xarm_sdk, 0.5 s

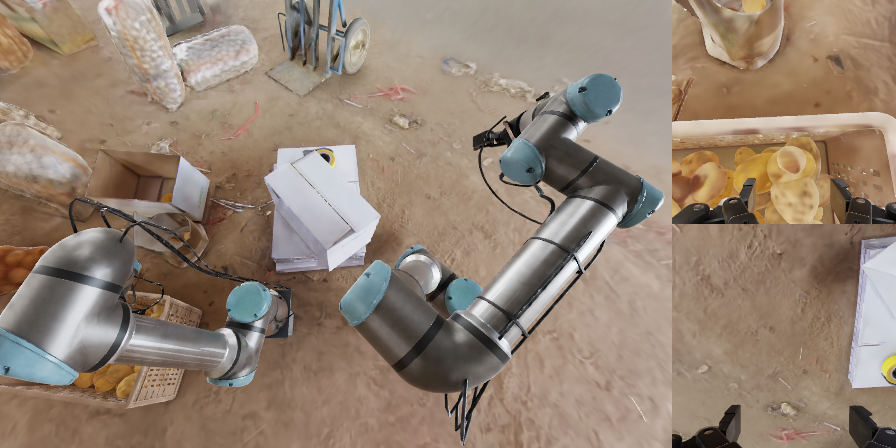R 375 -374 717, 47 0 -88, 1 100 1, 87. L 16 790 289, 22 -3 -97, -16 -99 -1, 64. Camera -157 46 1299, 45 1 -89, 0 -100 -2
right.set_servo_cartesian([375.0, -373.9, 716.7, 179.7, 28.2, 179.3])
right.set_gripper_position(846)
left.set_servo_cartesian([15.8, 789.7, 288.5, -179.6, -12.9, -9.5])
left.set_gripper_position(621)

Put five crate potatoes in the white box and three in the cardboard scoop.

right.set_gripper_position(847)
left.set_servo_cartesian([25.2, 786.6, 248.7, -179.8, -12.9, -9.5])
left.set_gripper_position(626)
